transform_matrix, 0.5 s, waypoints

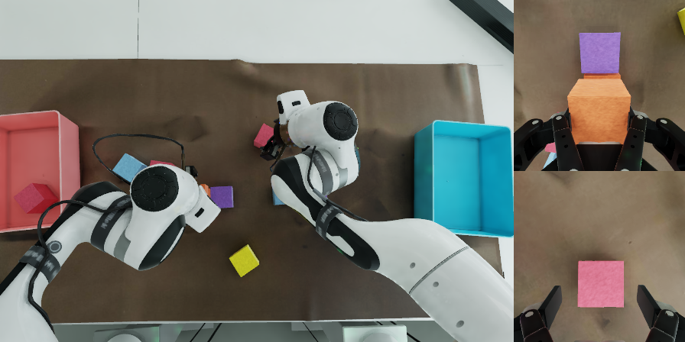R 669 -45 92, 16 30 -94, 89 -46 0, 87. L 491 157 129, 0 0 -100, -100 -5 0, 61. Camera 461 16 899, 13 -3 -99, 0 -100 3
right matrix: 0.433 0.888 0.156 0.669 0.834 -0.461 0.304 -0.045 0.342 -0.002 -0.940 0.092; gripper: 0.087
left matrix: 0.045 -0.999 -0.002 0.491 -0.999 -0.045 -0.002 0.157 0.002 0.002 -1.000 0.129; gripper: 0.061

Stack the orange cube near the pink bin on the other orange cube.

right matrix: 0.434 0.887 0.156 0.670 0.834 -0.461 0.302 -0.045 0.340 -0.001 -0.940 0.058
left matrix: 0.043 -0.999 -0.002 0.488 -0.999 -0.043 0.000 0.158 0.000 0.002 -1.000 0.113; gripper: 0.022
